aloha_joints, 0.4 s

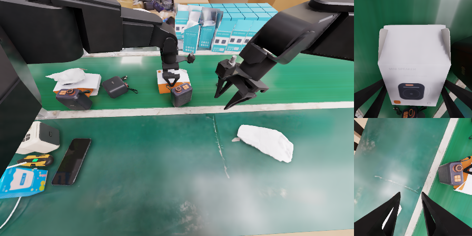R joints -89 46 94 -109 -83 50 59, 428 -112 166, -17 38 -91, 91 40 -1, 45. L joints 87 -10 -112 54 84 -37 -64, 664 51 52, 3 0 -100, -99 -13 -3, 99. Torso joints 120. Base. Camera 220 25 425, 50 -1 -87, -1 -100 0
[1.522, -0.181, -1.950, 0.935, 1.459, -0.647, -1.115, 0.99, -1.551, 0.802, 1.638, -1.907, -1.451, 0.878, 1.035, 0.45, 0.120, 0.000, 0.000, 0.000]

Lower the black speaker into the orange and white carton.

[1.508, -0.166, -1.950, 0.892, 1.468, -0.673, -1.120, 0.99, -1.551, 0.802, 1.638, -1.907, -1.451, 0.878, 1.035, 0.46, 0.120, 0.000, 0.000, 0.000]
